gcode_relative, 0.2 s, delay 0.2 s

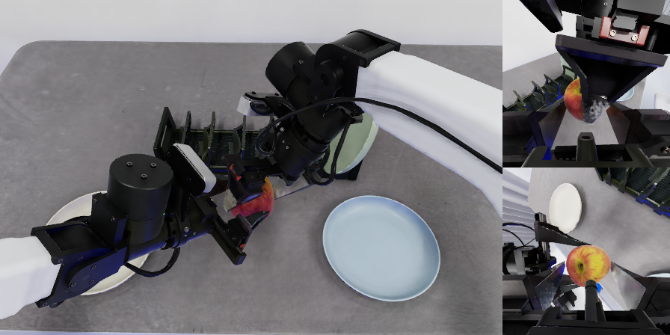R 276 3 169, -16 51 -84, 51 -69 -52, 84. L 276 11 166, 55 -72 -42, -79 -61 0, 64. Camera -21 0 622, 61 1 -79, 2 -100 0

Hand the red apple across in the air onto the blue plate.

T1 G91 G1 X-0.4 Y0.5 Z0.1 A0.3 B-0.2 C0.1 S35.5
T2 G91 G1 X0.0 Y0.0 Z0.0 A0.0 B0.0 C0.0 S23.7
